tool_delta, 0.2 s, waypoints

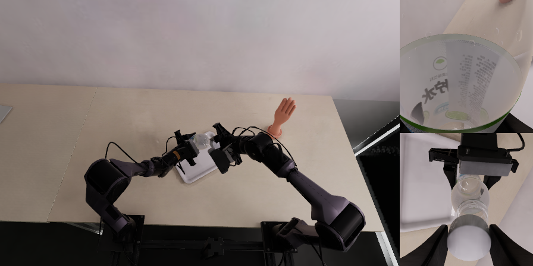R 80 683 377, -45 77 45, -53 -64 56, 39. L 4 820 467, 60 34 72, 43 62 -65, 59. Camera 951, 2 85 53, 100 -3 0

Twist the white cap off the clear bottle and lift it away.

R496504493499499500489 L498501500500499500494
